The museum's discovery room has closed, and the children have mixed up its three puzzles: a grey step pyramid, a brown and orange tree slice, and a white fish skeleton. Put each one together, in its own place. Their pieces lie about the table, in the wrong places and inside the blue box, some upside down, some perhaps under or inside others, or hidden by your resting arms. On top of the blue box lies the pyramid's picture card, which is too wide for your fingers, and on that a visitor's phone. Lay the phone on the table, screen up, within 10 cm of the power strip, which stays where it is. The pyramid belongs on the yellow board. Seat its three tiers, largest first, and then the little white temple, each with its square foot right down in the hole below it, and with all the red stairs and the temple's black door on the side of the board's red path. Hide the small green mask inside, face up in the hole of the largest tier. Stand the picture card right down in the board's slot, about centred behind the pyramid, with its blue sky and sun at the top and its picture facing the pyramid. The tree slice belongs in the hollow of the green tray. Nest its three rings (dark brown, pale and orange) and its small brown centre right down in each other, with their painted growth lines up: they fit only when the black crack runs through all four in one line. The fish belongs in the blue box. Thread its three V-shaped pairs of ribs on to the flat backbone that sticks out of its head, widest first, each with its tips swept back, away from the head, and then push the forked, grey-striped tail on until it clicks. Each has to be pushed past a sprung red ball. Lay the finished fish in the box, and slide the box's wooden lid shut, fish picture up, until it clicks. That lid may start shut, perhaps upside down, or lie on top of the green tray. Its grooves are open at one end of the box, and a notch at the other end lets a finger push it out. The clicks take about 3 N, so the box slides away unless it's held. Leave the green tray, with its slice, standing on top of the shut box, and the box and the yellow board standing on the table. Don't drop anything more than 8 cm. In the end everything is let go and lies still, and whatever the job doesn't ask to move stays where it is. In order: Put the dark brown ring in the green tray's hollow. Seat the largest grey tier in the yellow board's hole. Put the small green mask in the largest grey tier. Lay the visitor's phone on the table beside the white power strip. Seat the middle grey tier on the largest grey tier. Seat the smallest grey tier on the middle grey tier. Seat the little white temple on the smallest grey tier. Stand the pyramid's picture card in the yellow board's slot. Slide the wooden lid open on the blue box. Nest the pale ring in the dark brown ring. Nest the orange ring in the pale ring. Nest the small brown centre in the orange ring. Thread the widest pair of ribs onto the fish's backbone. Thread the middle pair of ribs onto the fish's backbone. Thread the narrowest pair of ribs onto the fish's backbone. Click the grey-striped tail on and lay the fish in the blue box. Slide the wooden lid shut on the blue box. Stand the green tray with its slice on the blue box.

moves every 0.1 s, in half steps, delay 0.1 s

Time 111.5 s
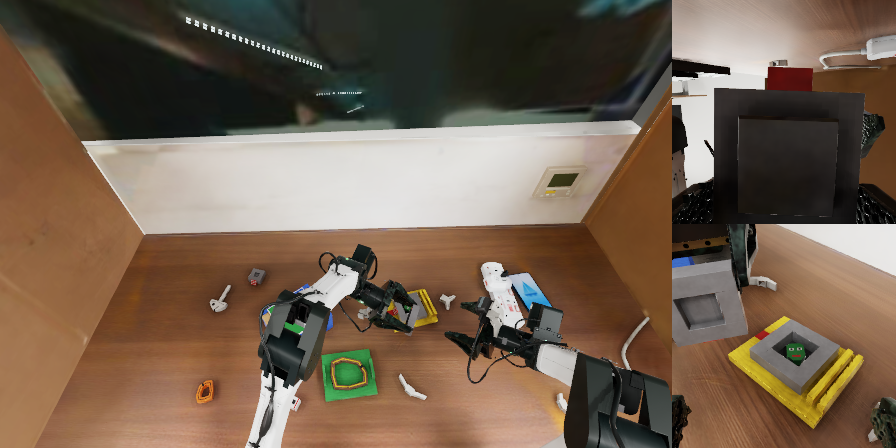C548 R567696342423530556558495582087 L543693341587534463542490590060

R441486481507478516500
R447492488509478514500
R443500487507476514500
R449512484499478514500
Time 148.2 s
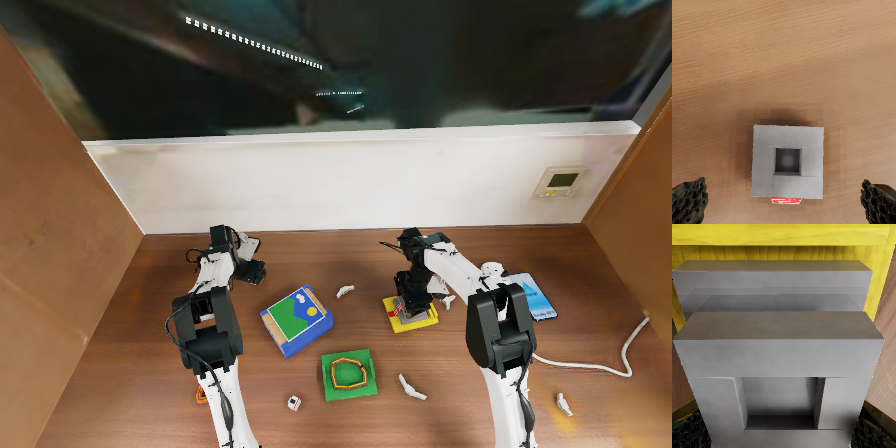C548 R542713361485599495522498402060 L428712395513587548596501472071

R499508512504500500490
R497510512
R498512504
R502514496496502498490
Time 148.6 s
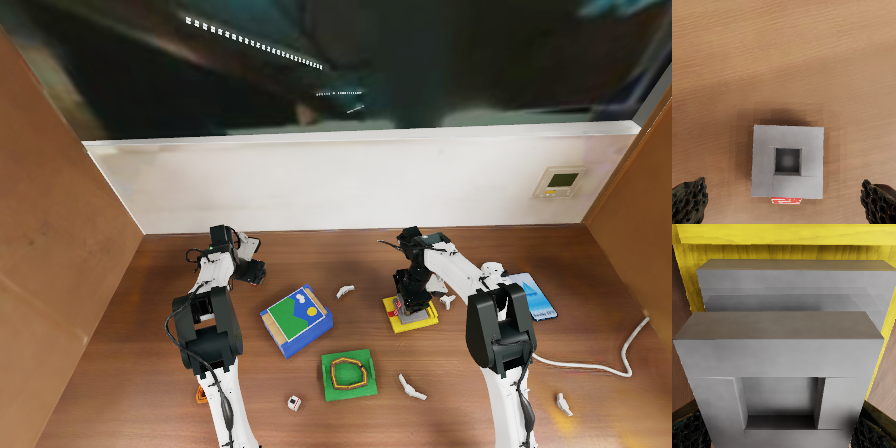C548 R542713363484599498522502402060 L428712395513587548596501472071

R504514494
R504512494
R504512494
R502512496
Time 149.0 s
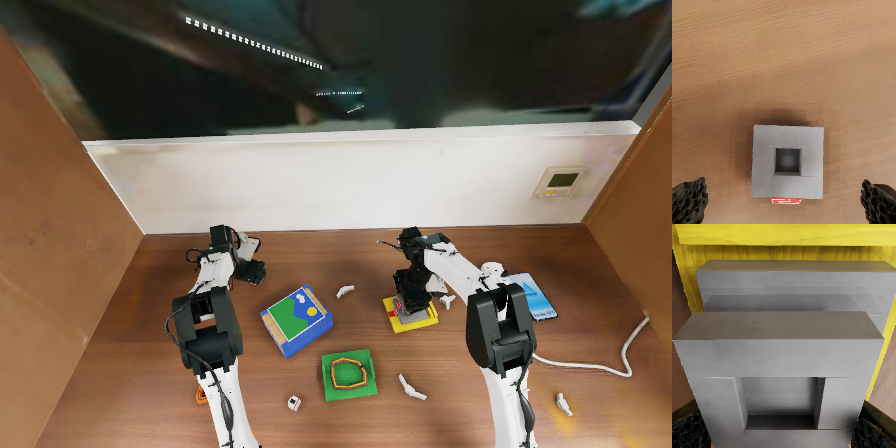C548 R542713363485599498522502402060 L428712395513587548596501472071

R502512496
R502512496
R502510496
R502510496
R502510496
R502510498
R502510498
R500510498
R500510498
R500508498
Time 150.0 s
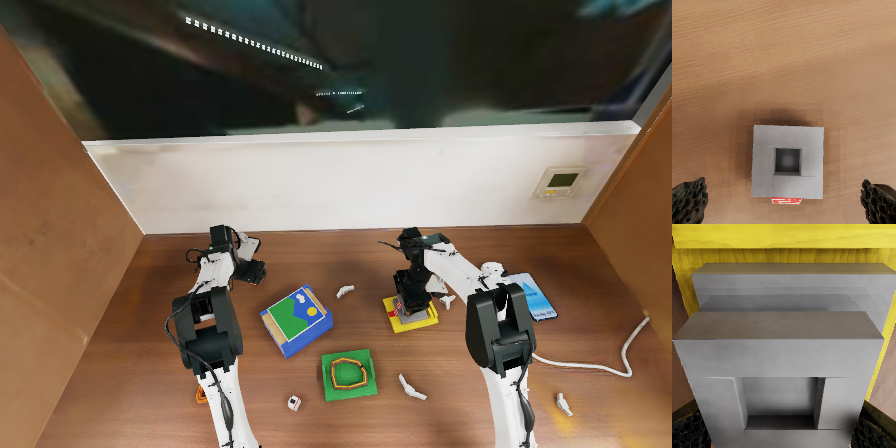C548 R542713363485599498521501402060 L428712395513587548596501472071

hold
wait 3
R502500498
R502500494
R502500494
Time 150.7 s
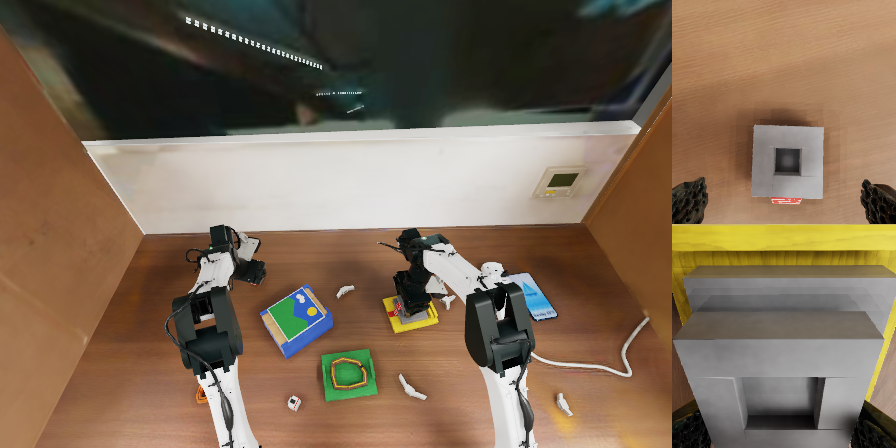C548 R542715363485599496521500402060 L428712395513587548596501472071

R500496498
R500490502
R500490502
R500490502
R498492502
R498490502
R500490502
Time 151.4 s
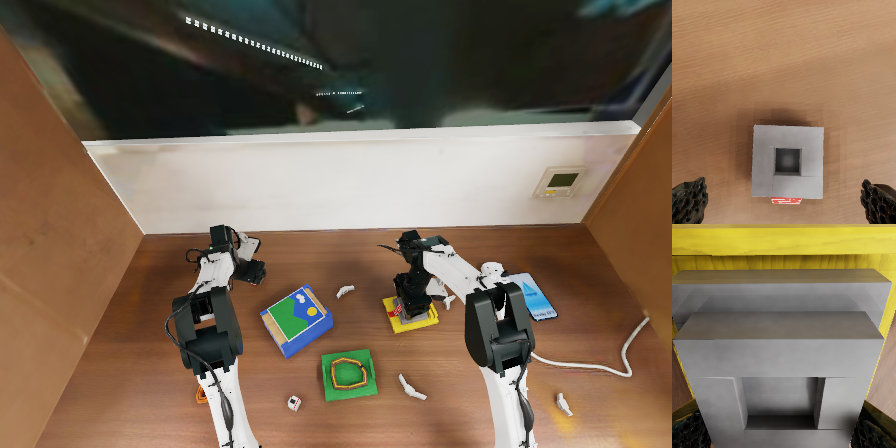C548 R542716362486599495521498402060 L428712395513587548596501472071

R500490502
R500490502
R500490502
R500490502
R498490502
R498490502
R500492502
R500492502
R500494502
R498496502
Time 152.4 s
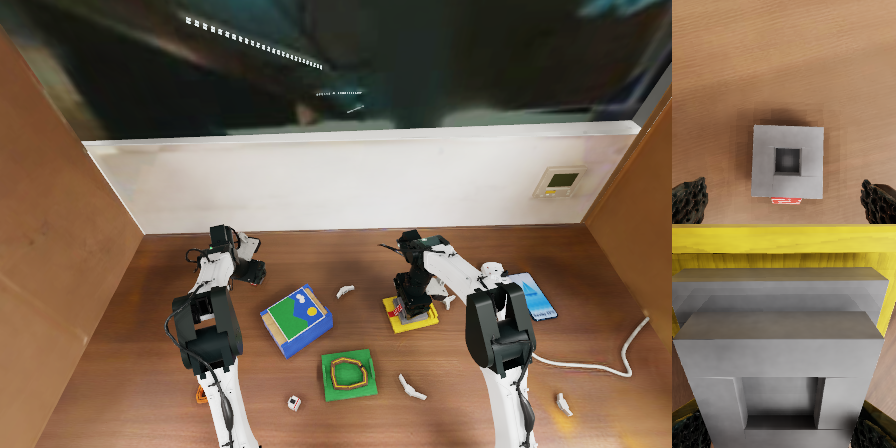C548 R542715362485599496521499402060 L428712395513587548596501472071

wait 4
R500500504
R500502504
R500504502
R498506502498500500490
R498506502
R500506502
R498506504
R498506504
R498506504
R498506504
R498506504
R498508502
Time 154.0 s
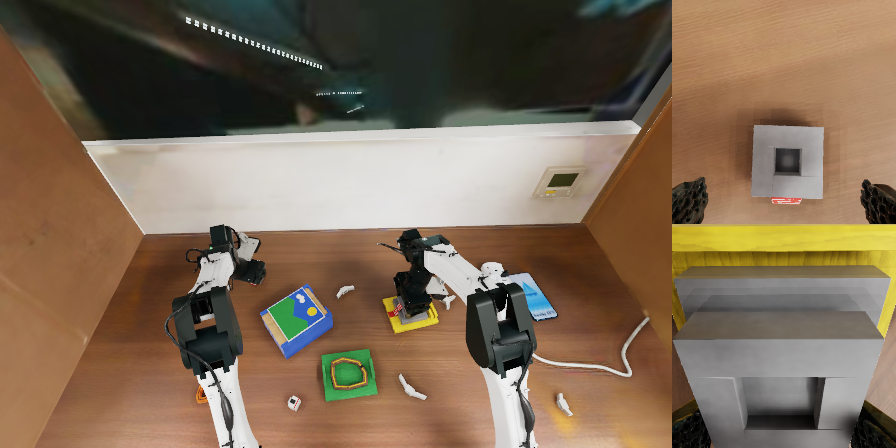C548 R542714362485599497521500402060 L428712395513587548596501472071

R498508502
R500510500
R500512498
R500512496
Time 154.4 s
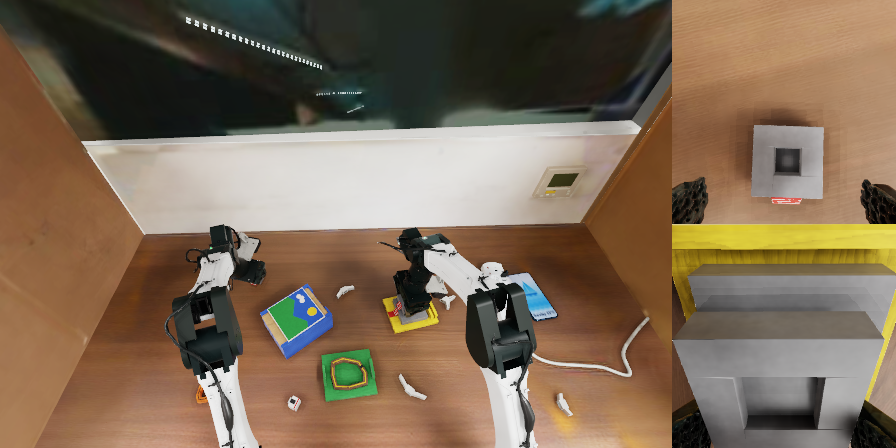C548 R542714363485599497521501402060 L428712395513587548596501472071

R500508496
R500504498
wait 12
R502480498502500500490
R502458496506500500490
R502456494
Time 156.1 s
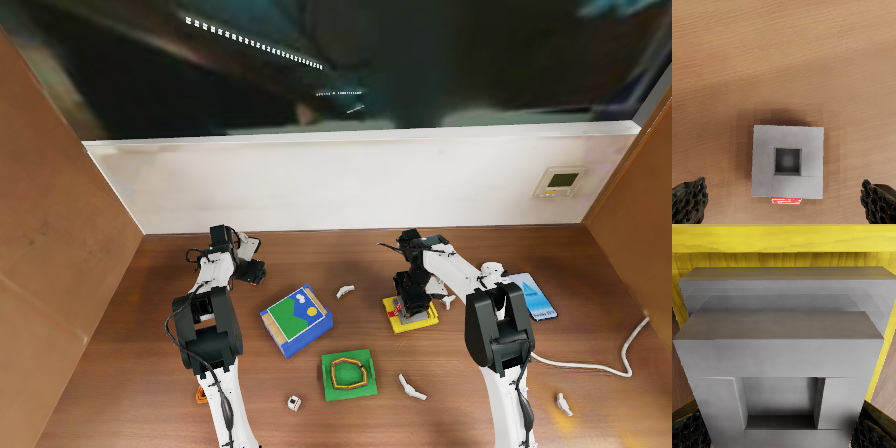C548 R542715362485599496521499402060 L428712395513587548596501472071

R502452498508500502490
R502450498508500502490
R502446498510500504490
R500452504510500504490
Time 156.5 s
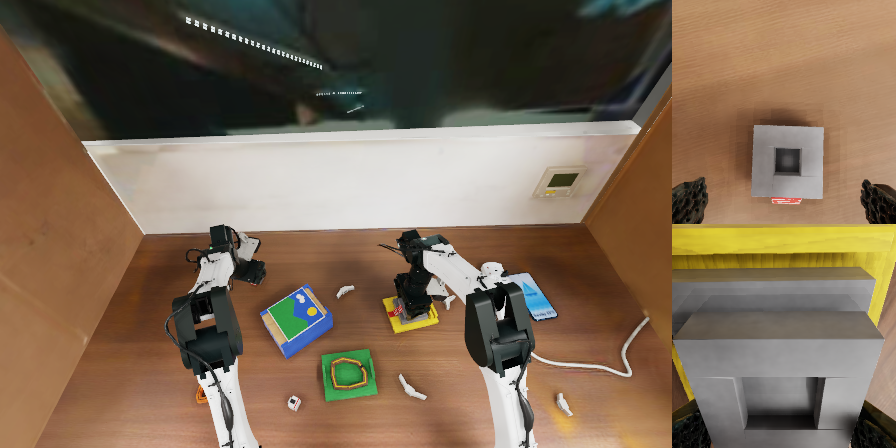C548 R542715361486599493521496402060 L428712395513587548596501472071

R498460504510500502490
R498468504508500502490
R500472504508500502490
R500478504506500502490
R500484504
R500484502
R500482500
R500484500
R500484500
R500484500
R500482500
R500482500
R500482502
